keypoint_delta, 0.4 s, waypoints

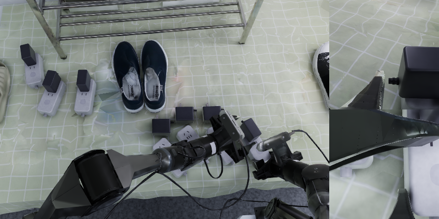R 286 824 189, -19 88 43, 91 0 41, 51. L 226 785 262, 82 39 41, 45 1 -89, 84. Camera 854, 0 92 39, 100 0 0

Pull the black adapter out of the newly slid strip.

R500500500504500502496500498 L511506505499500502498502501
